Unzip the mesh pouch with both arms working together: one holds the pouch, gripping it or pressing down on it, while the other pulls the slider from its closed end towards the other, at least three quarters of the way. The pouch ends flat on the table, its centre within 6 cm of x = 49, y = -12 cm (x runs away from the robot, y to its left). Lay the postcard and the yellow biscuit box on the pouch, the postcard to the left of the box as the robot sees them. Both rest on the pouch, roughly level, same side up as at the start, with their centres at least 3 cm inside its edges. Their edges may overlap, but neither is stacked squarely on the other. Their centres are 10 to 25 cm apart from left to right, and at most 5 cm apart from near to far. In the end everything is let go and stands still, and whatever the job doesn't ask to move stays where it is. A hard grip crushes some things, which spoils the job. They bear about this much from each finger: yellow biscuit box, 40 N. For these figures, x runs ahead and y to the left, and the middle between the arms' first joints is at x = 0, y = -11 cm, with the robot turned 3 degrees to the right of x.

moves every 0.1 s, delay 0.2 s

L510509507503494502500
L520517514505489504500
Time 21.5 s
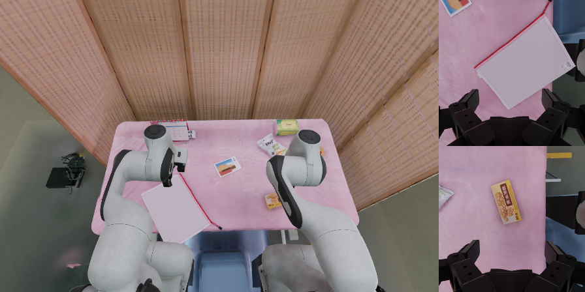C558 R572738355500600497496497400085e569651239 L449736360499600500495500400085e445651243

L524522516506487504500
L529530517506485505495
L530534518507482505495
L526531516506483504500
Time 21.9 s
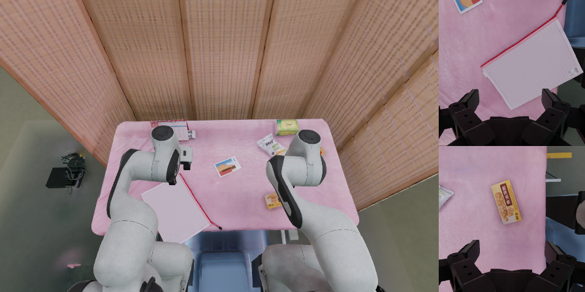C558 R572738355500600497496497400085e569651239 L454739365495600506504507400083e446650245

L527532517506483504500
L527532519507482505500
L523529518506483505500
L524531519507483506495
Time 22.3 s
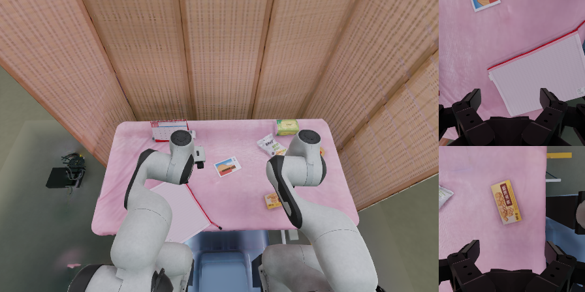C558 R572738355500600497496497400085e569651239 L463747371489599512520514403080e450647252

L526531521507482506495
L523527521507484505500
L527528523507483505500
L529529525507482505500
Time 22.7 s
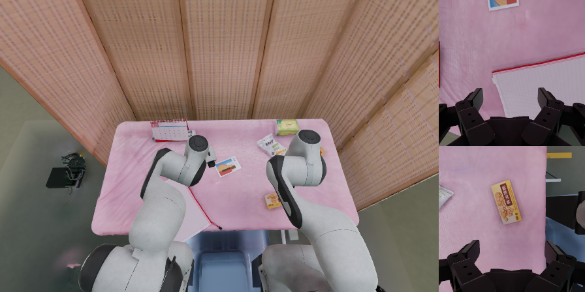C558 R572738355500600497496497400085e569651239 L470755376481597517534523409075e455646261

L527526524506484504500
L530528525506483503500
L532530526507482503500
L529528524507484503500
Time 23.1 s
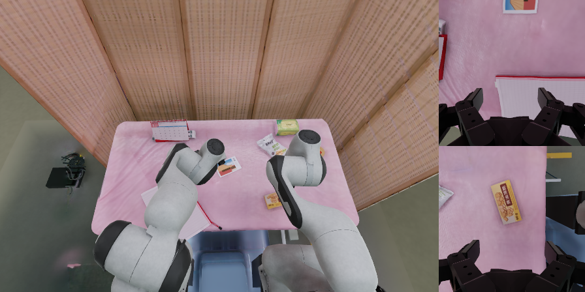C558 R572738355500600497496497400085e569651239 L477761382472594520546532417075e458645273

L532530524506483503493
L533532524506481503493
L530528523505483503500
L533530524505482503500
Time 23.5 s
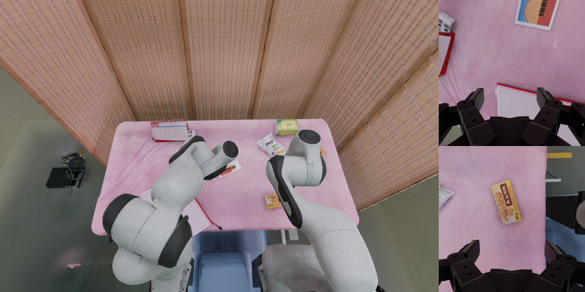C558 R572738355500600497496497400085e569651239 L484768388463590524556542428067e457645289

L534532525506481503500
L531530522505483503500
L534533522506482504495
L533535524506481505495
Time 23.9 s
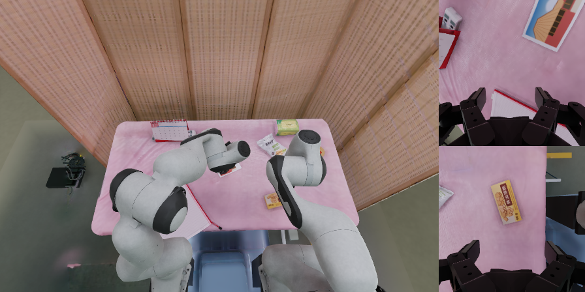C558 R572738355500600497496497400085e569651239 L492775394456587524565549441067e454650308

L529532523506483505500
L531533524507483505500
L529532524507483505500
L527530523507483506500
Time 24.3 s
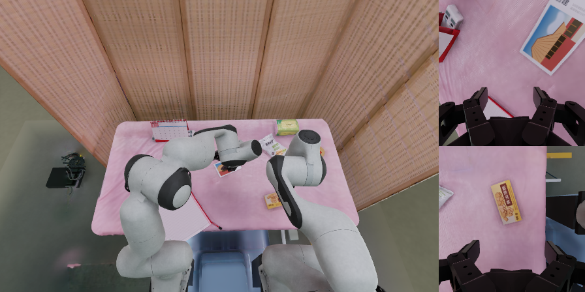C558 R572738355500600497496497400085e569651239 L500782400449583521571555455062e457659324

L520523518505488505500
L518521516504489504500
L514518515504490504500
L513515514505491504500
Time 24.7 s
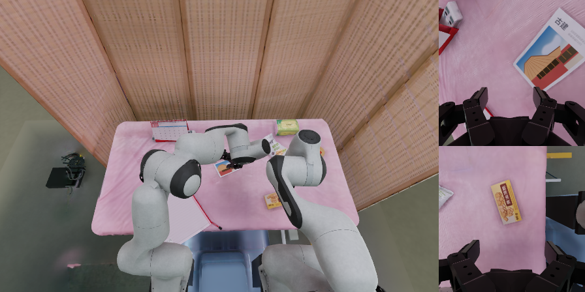C558 R572738355500600497496497400085e569651239 L507789404444581518574559467062e463669334

L512513513505492504500
L511512510504493504500
L509511509503494504500
L508511508503495503500
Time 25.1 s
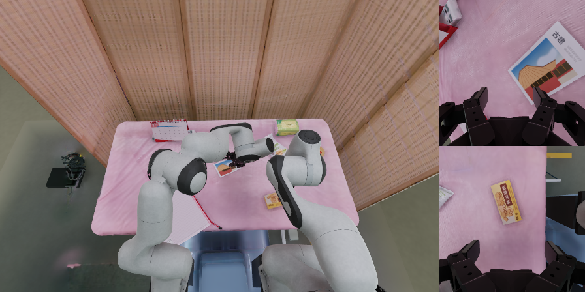C558 R572738355500600497496497400085e569651239 L510791407441579516575561475062e467674338

L508511508503495503500
L507510508503495503500
L505508506503496503500
L504507505503497503500
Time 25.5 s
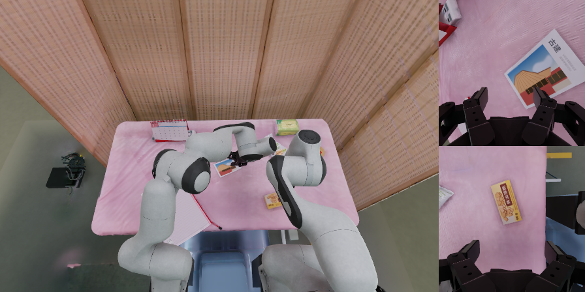C558 R572738355500600497496497400085e569651239 L512793409439578515575562479062e469678339

L502505503502498503500
L501504503502498503500
L500503502502498503500
L500503502502499503500
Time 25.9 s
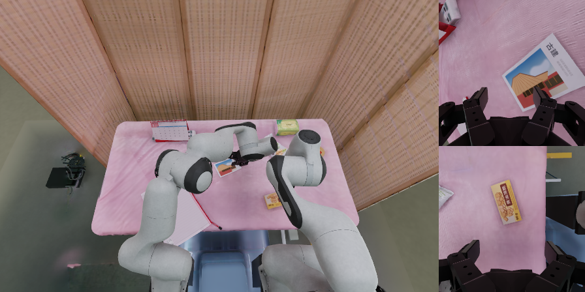C558 R572738355500600497496497400085e569651239 L513794410439578515575563480062e471679340

L501503502
L501503501
L501502501
hold
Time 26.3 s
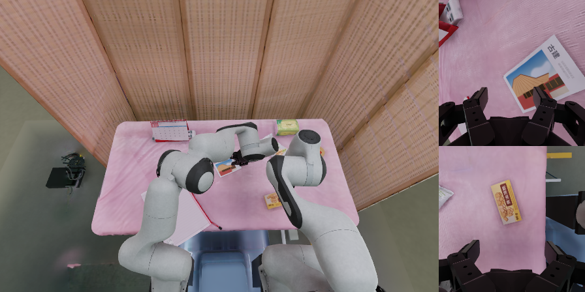C558 R572738355500600497496497400085e569651239 L513795410437576515574565482062e472681341

hold
hold
hold
hold
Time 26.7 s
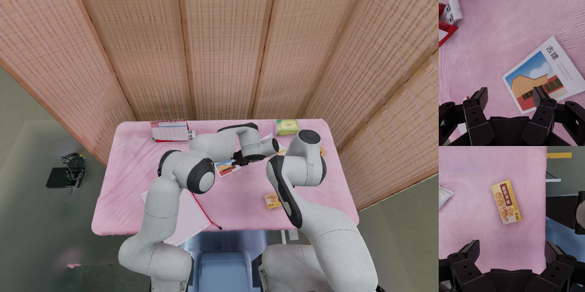C558 R572738355500600497496497400085e569651239 L513795411436576515573565482062e473682341

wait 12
L508511499
L517523500
L520529500
L519531502
L514530505
L507525507
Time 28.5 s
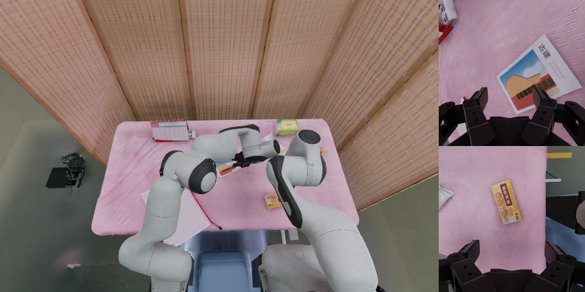C558 R572738355500600497496497400085e569651239 L516800409436576515573565480062e474684342

L502521510502498499500
L493515513502498498500
L486510516502498498500
L475509519502498498500
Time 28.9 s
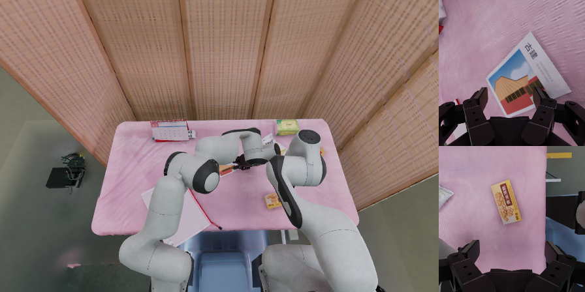C558 R572738355500600497496497400085e569651239 L516805409436575515572566480062e476688343

L465508521
L458508520
L454506518
L454504516
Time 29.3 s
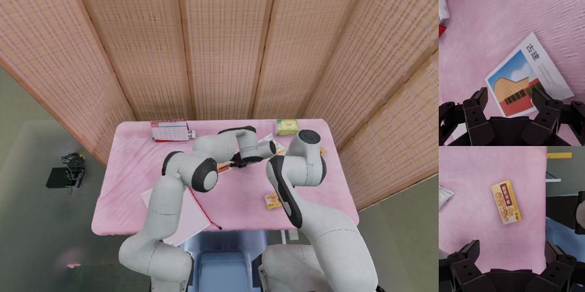C558 R572738355500600497496497400085e569651239 L508806414435575514573566483062e473688344

L455502515
L456500514499503499500
L456499513499503499500
L456499513500503499500
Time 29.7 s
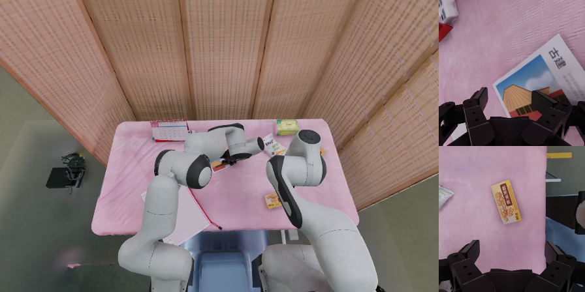C558 R572738355500600497496497400085e569651239 L495807420435575514573566484062e467685345

L456500513500503499500
L456501513500503498500
L456501513
L456501513
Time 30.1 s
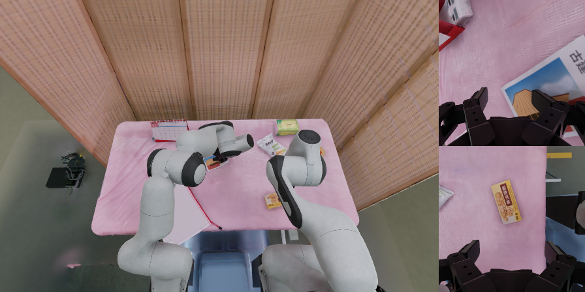C558 R572738355500600497496497400085e569651239 L482807424435575514573566484062e462683345

L456501513
L456501513
L457501513
L457501511
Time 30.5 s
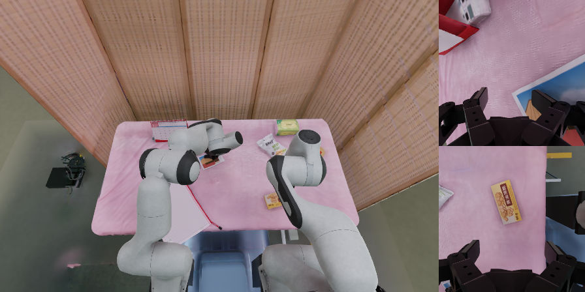C558 R572738355500600497496497400085e569651239 L468807428436575514574566484062e456681345

L457501510
L457501507
L456501504
L456501500
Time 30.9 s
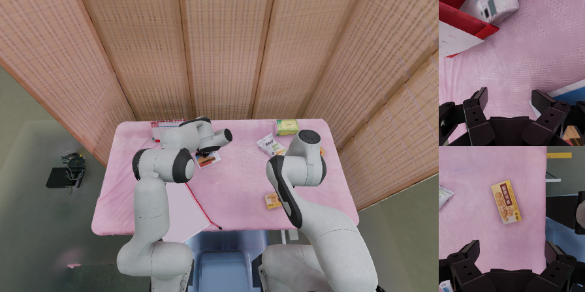C558 R572738355500600497496497400085e569651239 L455807432436575514574566484062e452680345

L455501497
L455500495
L455500494
L455500494
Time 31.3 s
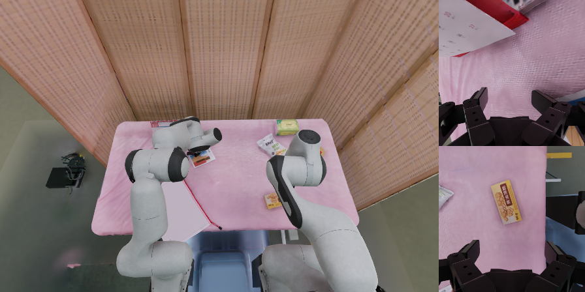C558 R572738355500600497496497400085e569651239 L442807433436575515574566484062e447678344

L454500493
L455501493
L459501493
L468501494
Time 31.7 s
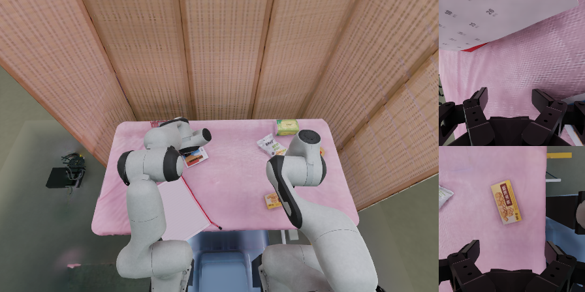C558 R572738355500600497496497400085e569651239 L428807432436575515573566484062e442676342

L474501494
L480500495
L483500496
L485500496
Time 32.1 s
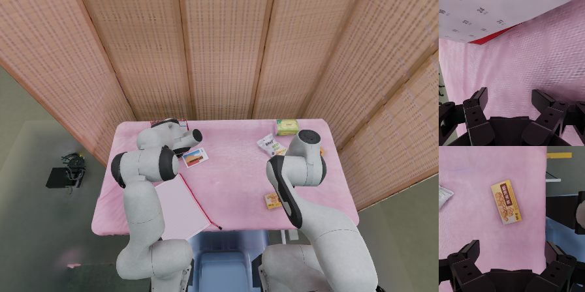C558 R572738355500600497496497400085e569651239 L419807431436575515574566484062e439675341

L486500496
L487501496
L488501496
L488501496
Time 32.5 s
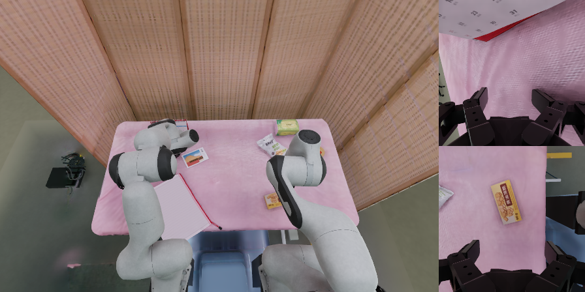C558 R572738355500600497496497400085e569651239 L415807430436575515574566483062e438674341

L488501496
L491501497
L494500497
L496500497
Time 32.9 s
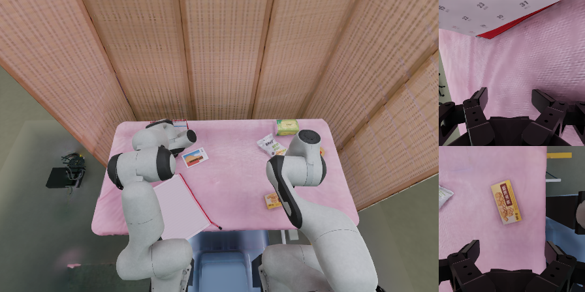C558 R572738355500600497496497400085e569651239 L412807430436575515574566483062e437674341

L498500497
L498500497
L498501497
L498501497
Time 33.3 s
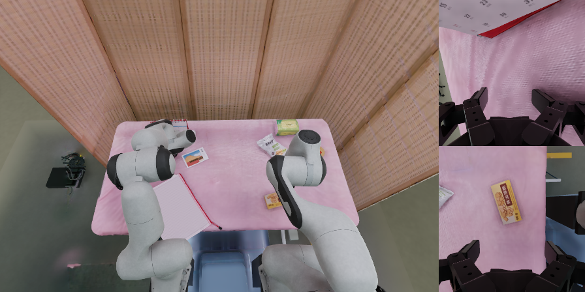C558 R572738355500600497496497400085e569651239 L412807430436576515574566483062e437674341

L498501497
L499501497
L500501498
hold
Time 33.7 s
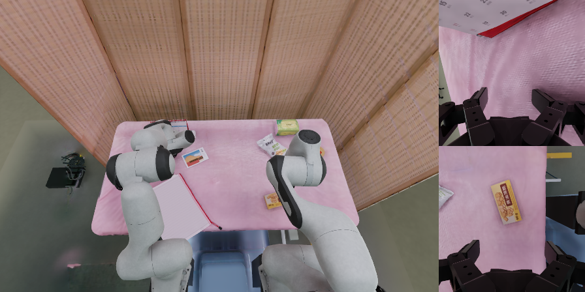C558 R572738355500600497496497400085e569651239 L411807429437576516574565482062e436674340

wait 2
L502492499
L504483499
L518483498
L533485498
L541490498
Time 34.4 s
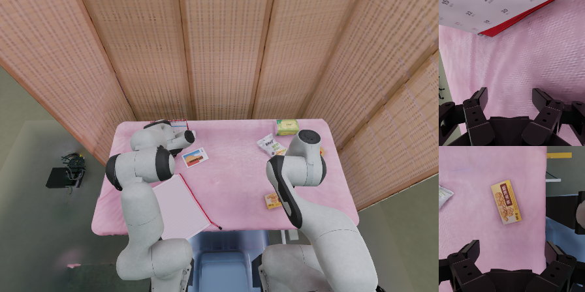C558 R572738355500600497496497400085e569651239 L411805429437576516574565481062e437673339

L549493497
L551494497499498502500
L546494497500497502500
L546494498501496502500
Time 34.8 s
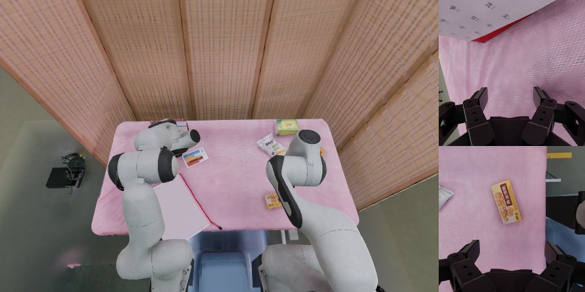C558 R572738355500600497496497400085e569651239 L424804429439577517574564479062e441671338

L547494500502495501500
L543494502502495501500
L546494503502495501500
L548495504502495501500
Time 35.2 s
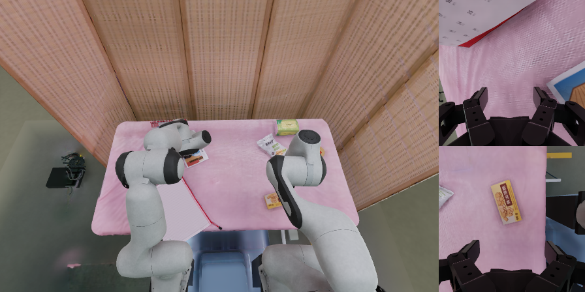C558 R572738355500600497496497400085e569651239 L437804427438577516574564478062e446671339

L545496505502495501500
L548498505502495501500
L550500505502495501500
L547502505502495501500
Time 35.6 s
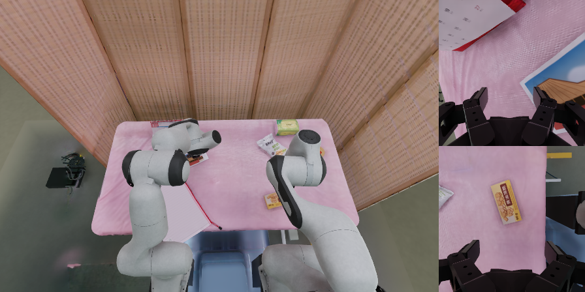C558 R572738355500600497496497400085e569651239 L449802426438577517573564478062e451671339

L543506505502495501500
L540509505501495500500
L528514506501494500500
L518518507501494500500
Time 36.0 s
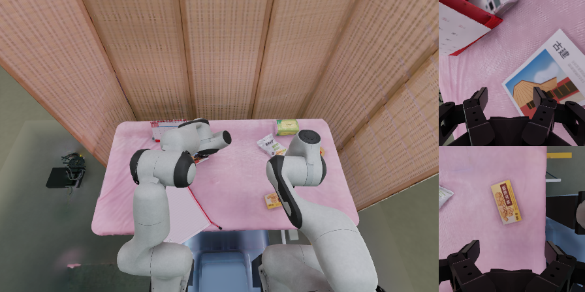C558 R572738355500600497496497400085e569651239 L461802426438576517573565478062e455673339

L505516508501494500500
L497513509501494500500
L485509511502495501500
L475508512502495501500
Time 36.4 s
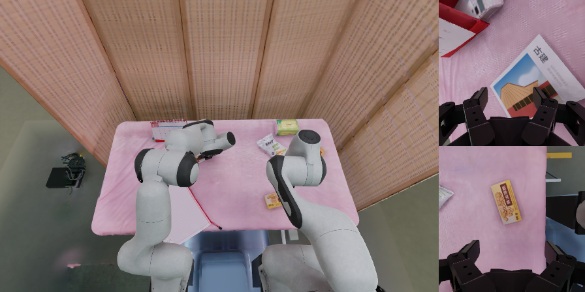C558 R572738355500600497496497400085e569651239 L463805426438577517573564478062e457675341

L466507514502496500500
L461507515502497499500
L458507514
L458506511
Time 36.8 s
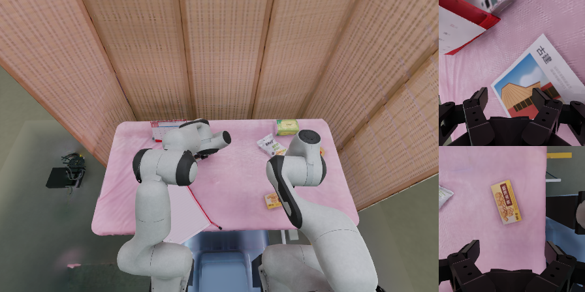C558 R572738355500600497496497400085e569651239 L454805429437576515573565481062e454676342

L458505510
L460503509
L462501509
L466500509
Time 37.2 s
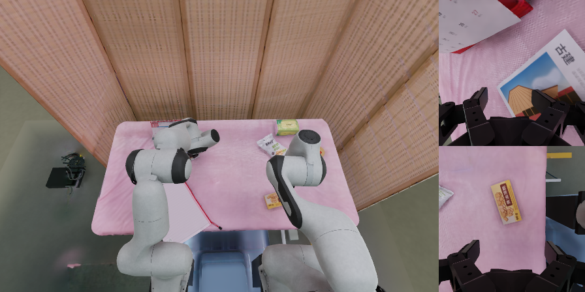C558 R572738355500600497496497400085e569651239 L440807431437576515574565482062e449676342

L474499508
L479499507
L483499506
L486499505
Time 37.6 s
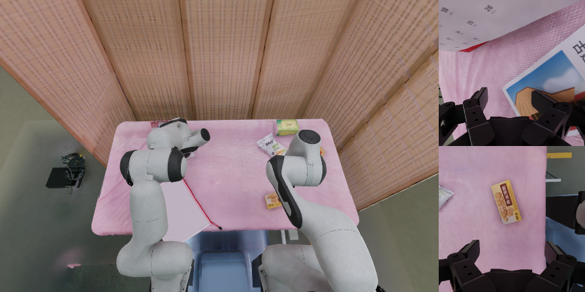C558 R572738355500600497496497400085e569651239 L429807432437576515574565482062e446676342

L488499505
L489499505
L491499505
L491499505
